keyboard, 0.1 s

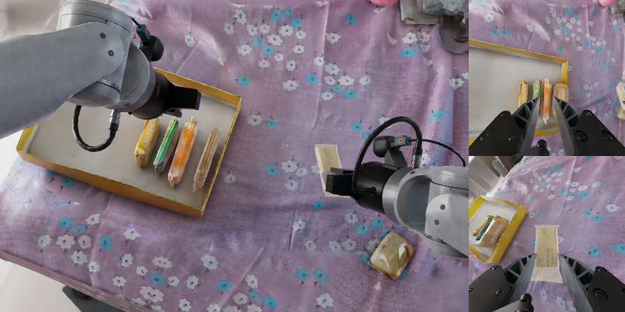R 191 772 294, -37 80 46, 92 36 12, 33. L -66 723 371, 25 94 22, 96 -21 -20, 22. Camera 859, 4 92 39, 100 -4 0

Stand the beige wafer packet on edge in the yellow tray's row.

R> a13 r7 w5 e1 j3 x3 L> d10 r5 s1 q2 l3 x1
